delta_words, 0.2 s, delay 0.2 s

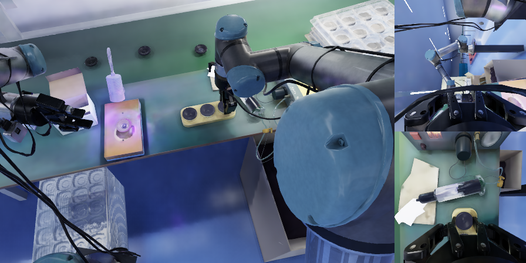R 64 722 520, 0 100 -1, 21 -1 -98, 49. L -309 550 364, 98 0 -20, 0 100 0, 45. Camera 751, -3 86 50, 100 4 0

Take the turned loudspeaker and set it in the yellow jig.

R open 38 L right 0 open 1
